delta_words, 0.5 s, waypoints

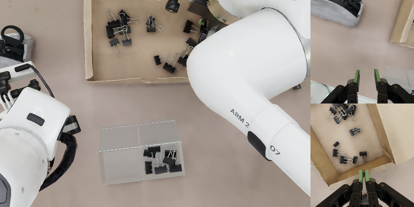R 104 700 175, -9 100 4, 34 0 94, 3. L -180 673 -23, -7 98 17, 94 1 34, 36. Camera 805, 1 100 3, 100 -1 0

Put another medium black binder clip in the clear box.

R left 41 down 45 away 10 tipaway 1 tipright 11 open 32 L left 18 away 88 tipaway 0 open 1
